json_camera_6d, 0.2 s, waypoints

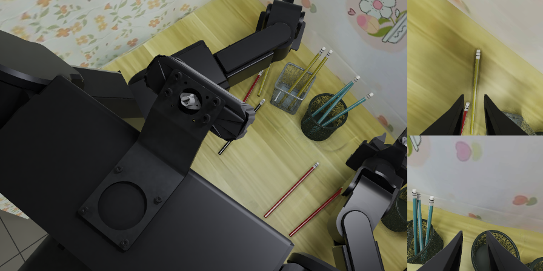R 364 14 781, 53 -54 65, 81 56 -20, 29. L 175 -227 967, 8 6 99, 96 27 -10, 25. Base. Camera 908, 0 -35 -94
{"right": {"position": [0.364, 0.014, 0.781], "rotation": [0.253, -0.633, -0.732, 0.806, 0.556, -0.202], "gripper": 0.029}, "left": {"position": [0.175, -0.227, 0.967], "rotation": [0.277, -0.960, 0.034, 0.957, 0.273, -0.096], "gripper": 0.025}, "base": [0.000, 0.000, 0.000]}

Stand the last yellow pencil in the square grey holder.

{"right": {"position": [0.364, 0.014, 0.782], "rotation": [0.263, -0.635, -0.726, 0.800, 0.564, -0.204], "gripper": 0.030}, "left": {"position": [0.182, -0.222, 0.973], "rotation": [0.241, -0.961, 0.138, 0.968, 0.229, -0.099], "gripper": 0.026}, "base": [0.000, 0.000, 0.000]}
